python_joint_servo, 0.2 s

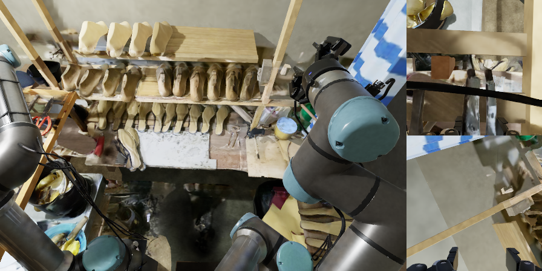R joints 54 -136 100 -121 -61 -75, 372 -252 689, 93 -8 -35, -28 47 -84, 59. L joints 125 -59 54 -86 -91 36, 513 818 308, 4 0 -100, 2 100 0, 43. Camera -91 -33 1047, 56 4 -83, 4 -100 -1
right.servo_j([0.937, -2.373, 1.748, -2.105, -1.060, -1.317])
right.gripper.move(0.059)
left.servo_j([2.185, -1.036, 0.941, -1.506, -1.593, 0.630])
left.gripper.move(0.043)

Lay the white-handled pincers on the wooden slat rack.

left.servo_j([2.185, -1.036, 0.943, -1.507, -1.593, 0.630])
left.gripper.move(0.058)
